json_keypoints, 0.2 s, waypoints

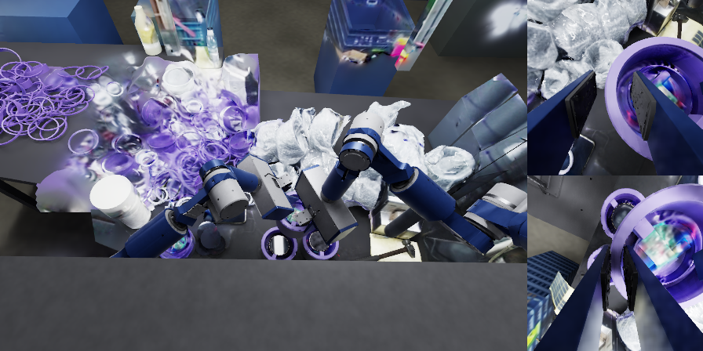R 344 -137 246, -3 8 -100, 91 42 0, 11. L 435 -94 248, 26 -56 -79, -90 -43 0, 33. Base. Head 0 60. Camera 119 -3 876, 51 -2 -86, 1 -100 3
{"right": {"points": [348.1, -146.2, 365.4, 330.3, -143.3, 245.7, 358.3, -130.4, 245.9]}, "left": {"points": [404.1, -26.4, 342.5, 411.2, -104.8, 248.1, 459.3, -82.2, 247.9]}, "base": [0.0, 0.0, 0.000], "head": [0.000, 1.049]}

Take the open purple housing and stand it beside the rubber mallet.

{"right": {"points": [348.1, -146.1, 365.5, 335.2, -141.0, 245.9, 353.4, -132.6, 246.0]}, "left": {"points": [404.1, -26.3, 342.3, 411.4, -104.5, 247.8, 459.3, -82.0, 247.7]}, "head": [0.000, 1.048]}
